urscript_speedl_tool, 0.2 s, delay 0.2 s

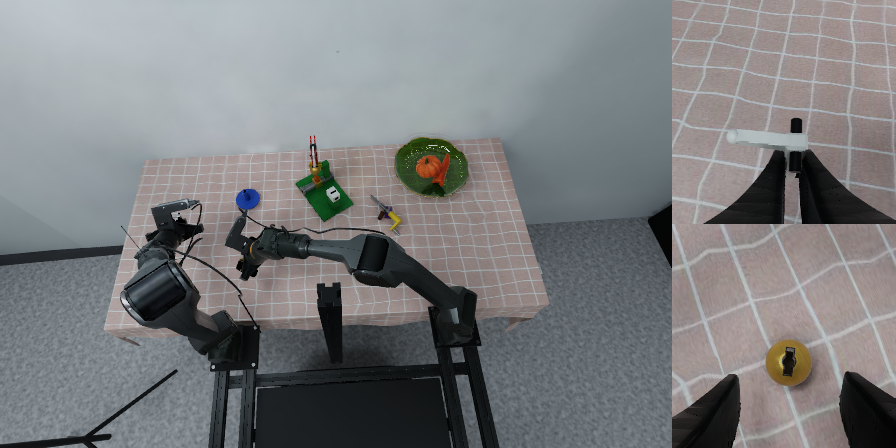R -272 960 385, -47 87 15, 31 0 95, 54. L -453 895 471, -14 68 72, 98 0 19, 6. Camera 1011, -2 89 46, 100 2 0

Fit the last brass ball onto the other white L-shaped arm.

speedl(in_tool([-0.003, 0.000, 0.037, 0.00, 0.00, 0.00]), a=5) # right
rq_move(116) # right
speedl(in_tool([0.000, 0.000, 0.000, 0.00, 0.00, 0.00]), a=5) # left
rq_move(255) # left
